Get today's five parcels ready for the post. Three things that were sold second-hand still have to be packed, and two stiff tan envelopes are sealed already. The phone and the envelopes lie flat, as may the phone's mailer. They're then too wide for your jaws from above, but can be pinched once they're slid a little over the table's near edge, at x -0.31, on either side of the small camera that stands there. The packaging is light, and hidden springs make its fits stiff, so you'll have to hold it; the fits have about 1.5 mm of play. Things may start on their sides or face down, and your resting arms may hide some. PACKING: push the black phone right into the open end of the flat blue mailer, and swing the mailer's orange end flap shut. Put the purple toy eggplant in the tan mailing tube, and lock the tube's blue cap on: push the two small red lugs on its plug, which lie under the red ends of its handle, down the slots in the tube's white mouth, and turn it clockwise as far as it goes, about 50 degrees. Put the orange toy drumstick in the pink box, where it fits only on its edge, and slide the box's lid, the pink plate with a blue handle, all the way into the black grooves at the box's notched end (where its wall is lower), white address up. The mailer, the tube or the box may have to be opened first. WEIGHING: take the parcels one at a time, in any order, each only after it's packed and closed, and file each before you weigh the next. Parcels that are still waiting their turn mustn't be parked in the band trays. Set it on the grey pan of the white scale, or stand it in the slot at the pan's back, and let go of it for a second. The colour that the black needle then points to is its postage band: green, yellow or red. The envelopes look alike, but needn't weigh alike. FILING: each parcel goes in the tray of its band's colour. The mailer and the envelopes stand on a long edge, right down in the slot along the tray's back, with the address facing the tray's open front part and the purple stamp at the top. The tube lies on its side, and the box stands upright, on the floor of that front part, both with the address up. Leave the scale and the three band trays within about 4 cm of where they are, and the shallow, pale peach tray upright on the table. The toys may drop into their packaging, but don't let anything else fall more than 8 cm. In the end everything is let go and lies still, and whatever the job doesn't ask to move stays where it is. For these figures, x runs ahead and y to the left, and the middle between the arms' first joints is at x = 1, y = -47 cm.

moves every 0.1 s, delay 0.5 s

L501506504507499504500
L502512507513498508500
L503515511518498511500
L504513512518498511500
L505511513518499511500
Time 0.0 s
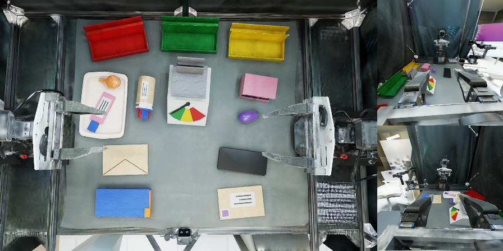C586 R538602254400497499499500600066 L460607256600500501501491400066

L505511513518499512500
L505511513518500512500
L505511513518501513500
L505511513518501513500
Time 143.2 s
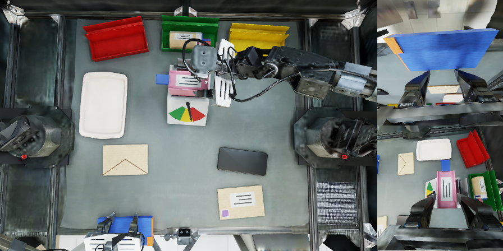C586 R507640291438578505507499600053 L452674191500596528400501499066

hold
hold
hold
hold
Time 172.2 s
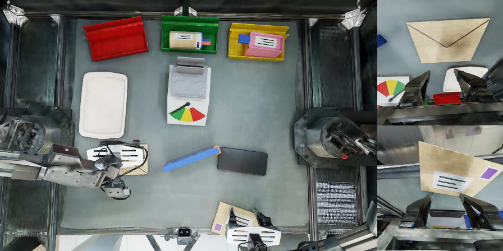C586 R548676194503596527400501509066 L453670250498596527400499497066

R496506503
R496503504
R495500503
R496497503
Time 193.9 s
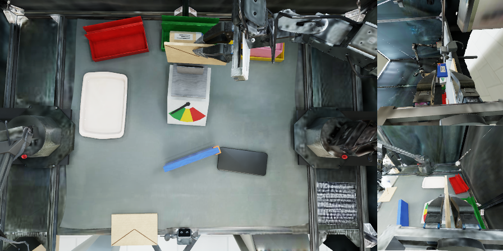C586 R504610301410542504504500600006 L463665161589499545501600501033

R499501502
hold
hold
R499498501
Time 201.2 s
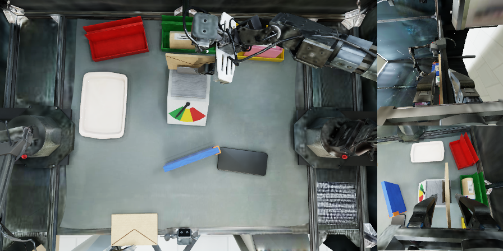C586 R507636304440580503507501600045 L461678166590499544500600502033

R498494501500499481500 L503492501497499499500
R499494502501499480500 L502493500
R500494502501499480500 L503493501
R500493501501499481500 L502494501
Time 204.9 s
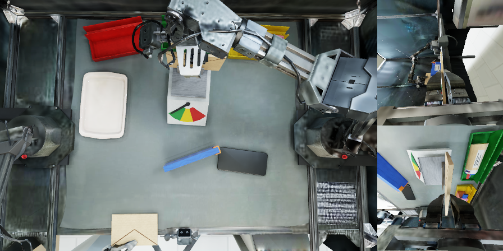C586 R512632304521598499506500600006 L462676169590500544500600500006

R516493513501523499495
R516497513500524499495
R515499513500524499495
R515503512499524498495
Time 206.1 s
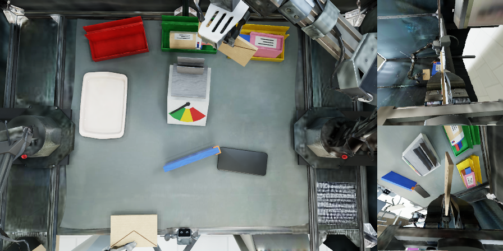C586 R528618309520597486558500581006 L462672169590500544500600500006

R504506506500511499495 L502474516
R504506506499511499495 L503474516495500500495
R504506505499513499495 L504471518494500500495
R505507506499515499495 L506464521492500500495
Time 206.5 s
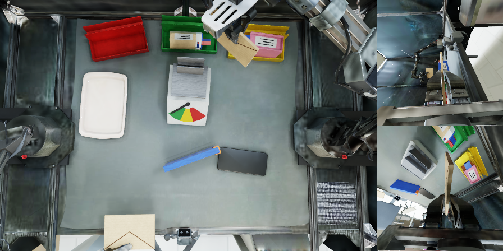C586 R531619311517597481574500568006 L462660174590500544500600498006

R504506506500511500495 L505474516495500500495
R503506506500511499495 L504476516495500500495
R502506505499513499495 L504473519494500501495
R503507506499515499495 L506467522492500501495
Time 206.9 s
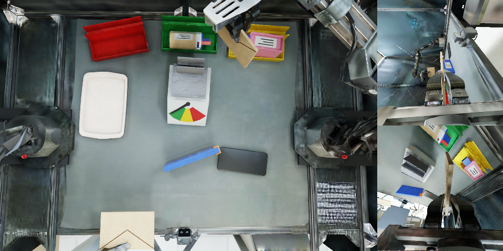C586 R532620312515596478583500556006 L463649180590503543500600493006

R503506506499511499495 L505478517495500501495
R503506506500511499495 L505479518495500500495
R502507506500513499495 L506475520494501500495
R501507507499516499495 L508470523493501501495
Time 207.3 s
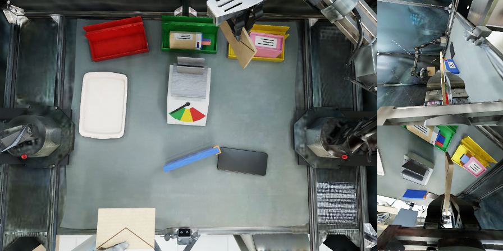C586 R533621313511596476590500543006 L465639185590507543500599485006

R501506505499511500495 L506479517496500501495
R501507506499511500495 L506481518495500501495
R501507506499513499495 L506479520494501501495
R500508506499515499495 L508473525492501500495
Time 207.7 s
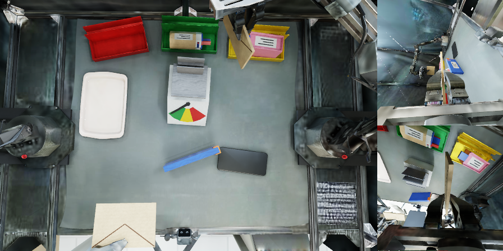C586 R534622314508596474596500529006 L466629192590511542500597475006

R501506506500511499495 L507483519495500501495
R500506506500511500495 L508484518495501501495
R499507507499513499495 L508481521494501501495
R499508508499516499495 L510477526492501501495
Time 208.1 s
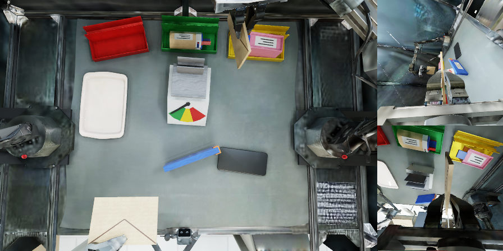C586 R534623315504596472599500515006 L469619198590515541499594467006

R500507507499511499495 L508486519494500501495
R499507507499511499495 L508488519494501501495
R498508507499513499495 L509487522493501502495
R497509509499516499495 L512482527491501502495
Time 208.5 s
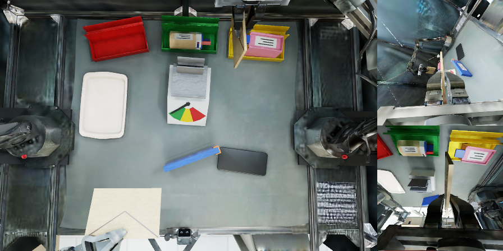C586 R534624316500596471600500500006 L471610206590519539499590457006

R498507507499511500495 L510489519494501501495
R498507508499511500495 L510491519493501501495
R497508509499513499495 L512490522492502502495
R496508510499515499495 L515487528490502502495
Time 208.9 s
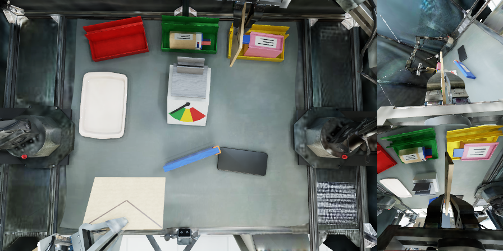C586 R533625317495595471599500485006 L474602214591523536499585448006

R497508508499511499495 L512493519493501502495
R497510510499511499495 L513493519492501501495
R495511511499513499495 L515492521491502501495
R494513512499516499495 L518489530489501501495
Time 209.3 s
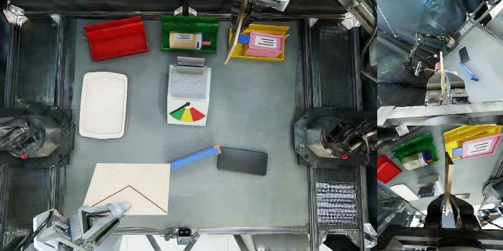C586 R532626319491595471596500471006 L477595223591527533499579438006

R496514510499511499495 L514493521492501501495
R495514511498511499495 L515497520491501501495
R493514512498513499495 L517498521489503501495
R492516515498516499495 L520496531487502501495
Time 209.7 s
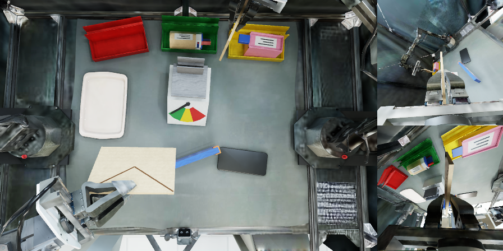C586 R530626321486595472590501457006 L480591233590531529498571430006

R494514513498511499495 L516497522491501500495
R494516513498511498495 L517500520490501500495
R492517515498513498495 L519503521488503500495
R489516517499515499495 L521503531486502500495
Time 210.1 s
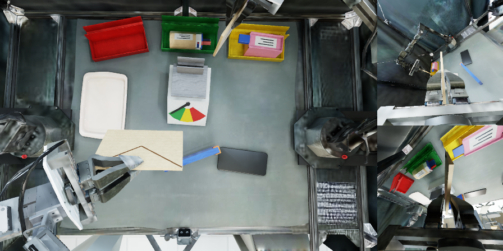C586 R528627323481595475583502444006 L483588243590535525497563422006

R492514515499511500495 L517503524489500500495
R492514515499511500495 L519507521489501500495
R491515517499513499495 L522510522488502500495
R488516520499516499495 L524512533485501500495
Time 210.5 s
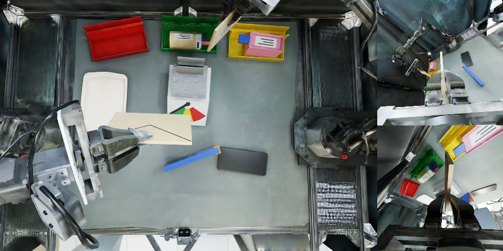C586 R526629326477595476574501432006 L487587254590538520496553415006

R491515515499511499495 L519508525488499499495
R492515516499511499495 L519510524487499499495
R491515517499513499495 L522513525487501499495
R489515519499515500495 L523516535486500500495
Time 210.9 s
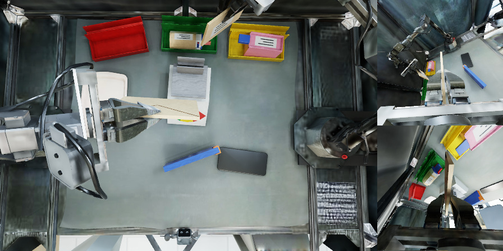C586 R523630330473594480563501422006 L490588264590541514494544410006

R492514516499511500495 L518513528488498500495
R492515516499511499495 L517514526488499499495
R491515518499513499495 L519517527488500499495
R490516520500515499495 L520522535487499500495
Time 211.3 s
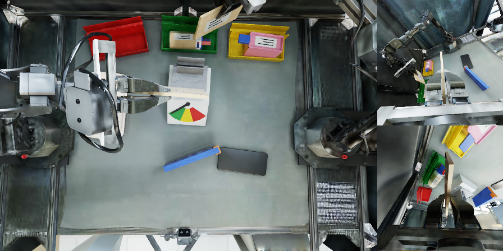C586 R520632334470594483550500414006 L494591273590542508492533406006

R493514516500511499495 L516516528489498500495
R493514515500511499495 L515518526489499500495
R492514515500512499495 L516519526490500500495
R491514515500512500495 L516520529490499500495
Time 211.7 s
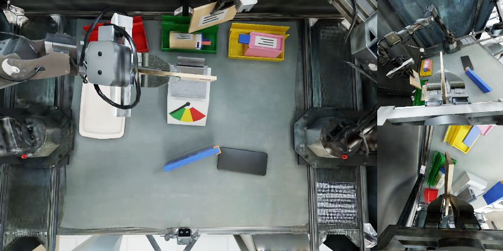C586 R517634338467594487537500407006 L498595282590543502491523403006

R492514513500510500495 L514518527491498499495
R495513510500506499495 L512512518494499499495
R495511509500506499495 L510513512495499499495
R495512508499507499495 L509514509496500499495
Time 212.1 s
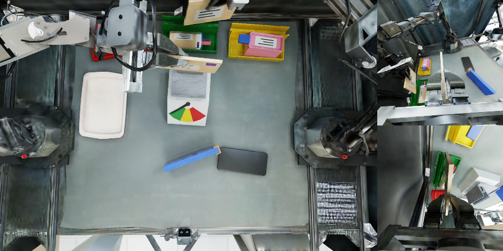C586 R514636342465593492522500402006 L502600292590543497491512401006

R495511508500507499495 L508515509496499500495
R495512507499506499495 L507514509496499500495
R495512506499505499495 L507514508496499500495
R495512506499505499495 L507514508497499500495
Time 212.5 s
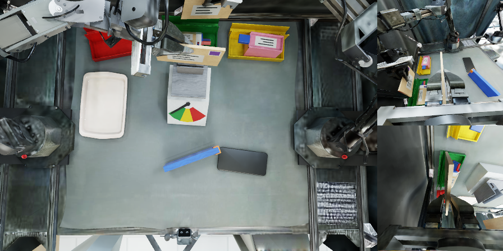C586 R513637345464593497511501401006 L504605299590543494492505400006

R494511505500505499495 L506513507497499500495
R495511506500505499495 L507514506496499500495
R496511504500503498495 L506512507497499500495
R497511503 L505510505497499500495
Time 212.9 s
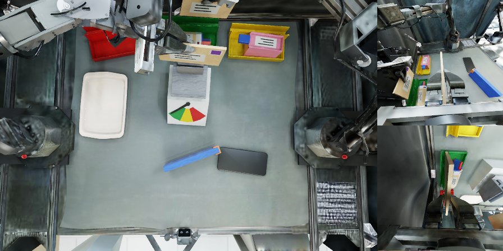C586 R512637347463593499503500400006 L505608301590543493491503400006

R497511502 L504508504
R497511502 L504507504
R497511502 L504509504
R498511502 L504507503
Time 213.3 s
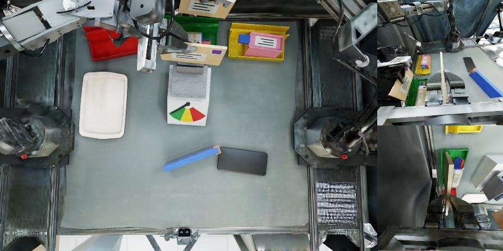C586 R511637348463593501497500400006 L506610302590543492491502400006

R498508501 L503506503
R499504501 L502502502
L501501502
hold
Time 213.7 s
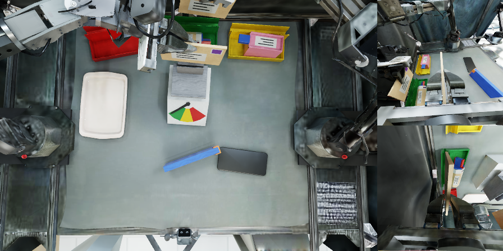C586 R511638349463593502497500400006 L506611302590543492491501400006

hold
hold
hold
hold
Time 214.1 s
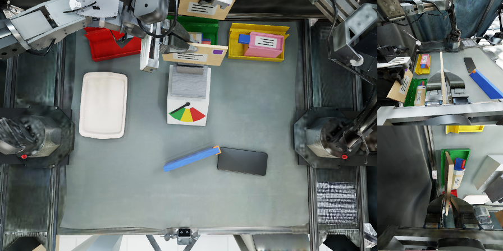C586 R510640349464593501497500400006 L507612303590543492491499400006

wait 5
R500506500
R501513500499501500495
R500518498
R500521498
R499523497
R498524497
R497523497
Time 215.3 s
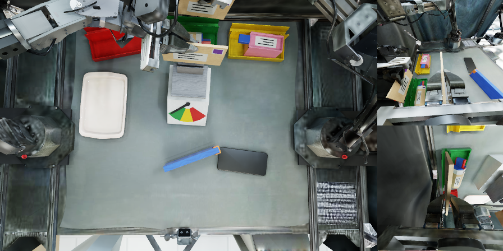C586 R510640349464593502496501400006 L507613303590543492492499400006

R497521497
R496520497
R496518497
R497518498
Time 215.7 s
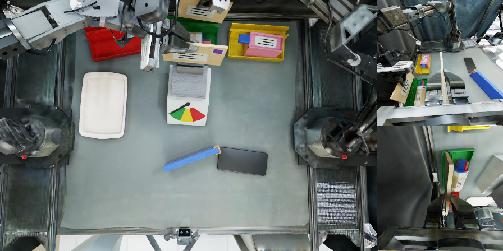C586 R509646350464593502495500400006 L507612303590542492492499400006

R499519498
R501513499
R502512499
R500511500
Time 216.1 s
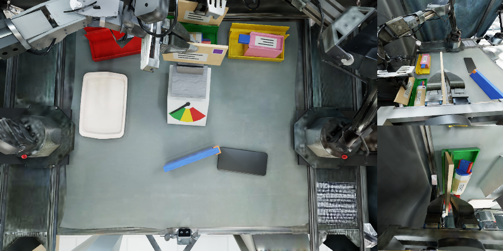C586 R507652350464593502495500400006 L507612303590542492492499400006

R500511501
R500510500
R498509500
R497511500
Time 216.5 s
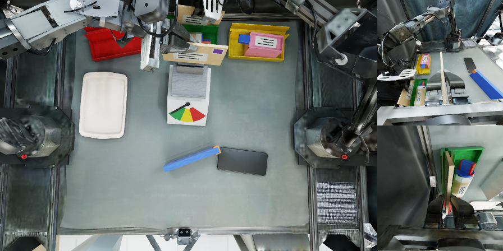C586 R506656349464593502495500400006 L507612303590542492492499400006

R499508501
R501507501
R502504501500501499515
R503504500500501499515
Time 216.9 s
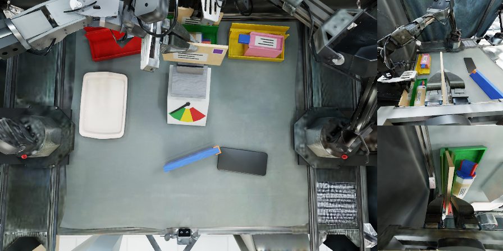C586 R505658349464593502495500400006 L507612303590542492492499400006

R502504499499500499511
R502503499
R502503499
hold
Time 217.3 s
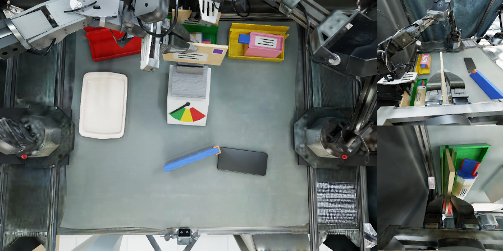C586 R504660349464593502496500400007 L507612303590542492492499400006

hold
hold
hold
hold
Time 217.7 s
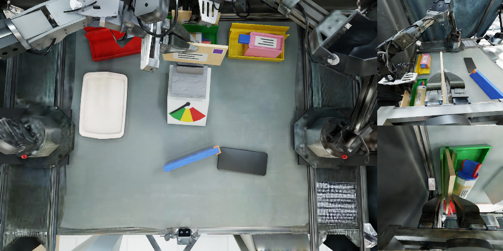C586 R504661349464593501495500400020 L507612303590542492492499400006

hold
R507487500 L500504501500499500495
R514473500 L499508502501499501495
R513473500 L499508502
R518468497502498501500 L499510501501499501495
R523467490503496499500 L498512500
R520470490502496499500 L498511500500499502495
R523477484503492498500 L499511499
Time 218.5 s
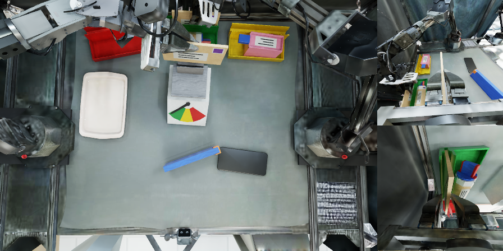C586 R505661349465594500496499400020 L507612303590542493492500400006

R527484477504488497500 L499512498
R528486474504488497500 L499513497
R528487473504486497506 L499513497
R528489471505483496506 L499514497
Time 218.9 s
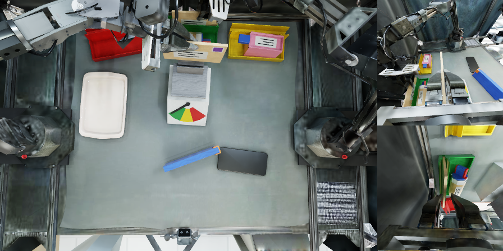C586 R511652347466594500499500400020 L507614305590542495493502400006

R520491479504488497500 L499512496
R521491478505487498500 L499514497
R523494472505482497500 L499515496
R524493468506479497505 L499519496
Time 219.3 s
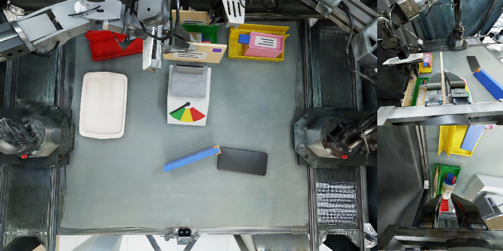C586 R520648339470595499513503401021 L507616305590543495494502400006

R524494468506479496505 L499521496
R522496469506479497505 L499522496
R521497471506479497500 L499523496
R520499472506479497500 L499522496
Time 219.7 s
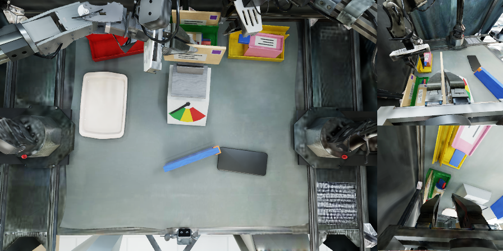C586 R529646331474597499531507405025 L507619305590543495494502400006

R518500472506478497500 L499521496
R516501474505478497500 L499519497
R516502475505478497500 L500519497
R516503476505479497506 L499516498499500501540
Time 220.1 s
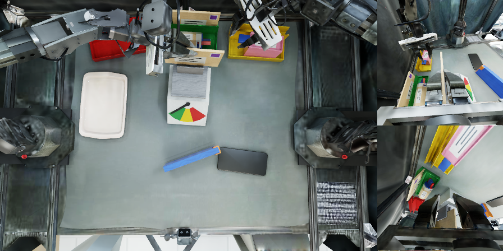C586 R537644321478598499555512417031 L507624305590543495494503400006

R515503476505479497506 L498512498500500501540
R513504477505478497506 L497508497499500502531
R512504478505478497500 L497507496499500502511
R511505478504478497500 L498507495
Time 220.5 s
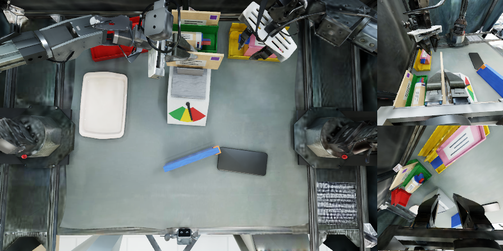C586 R544643312482598501575515436032 L508628305591542495494502400006

R511505480504479497500 L498507495
R508505487503486497500 L498505497
R506506488502488497500 L499503497
R506506489502487497500 L499502498
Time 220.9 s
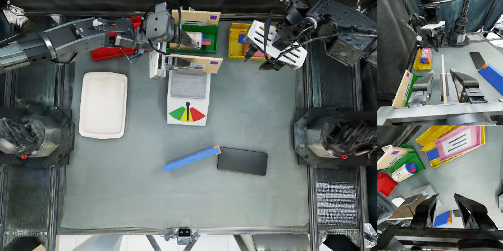C586 R549643304484599502590516459040 L508630305591542496494503400045

R505506489502487498500 L500501498
R503505492502491499500
R503505493502492498505
R503505492501491498505
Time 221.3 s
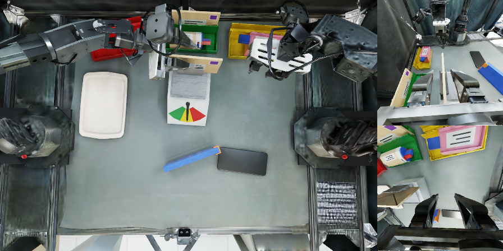C586 R552644298486599504597515481040 L507632305590543496495502400046

R504506491501489498500
R504506491501489498500
R503506492501491498500
R501505495501495499500
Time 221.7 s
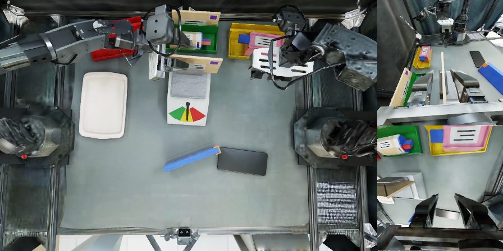C586 R554645295487599505599514494041 L507632305590544496495502400046

R501504497
R501504499
R500504499
R501504499
